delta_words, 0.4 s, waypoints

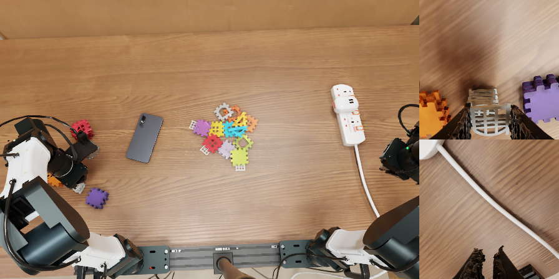R 451 764 186, -1 100 -2, 77 0 -64, 5. L -384 844 185, 1 100 -4, 81 -3 -58, 27. Camera 908, -1 94 33, 100 1 0

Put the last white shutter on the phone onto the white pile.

R tipaway 0 close 1 L left 18 down 1 near 13 tipaway 3 cw 4 close 5
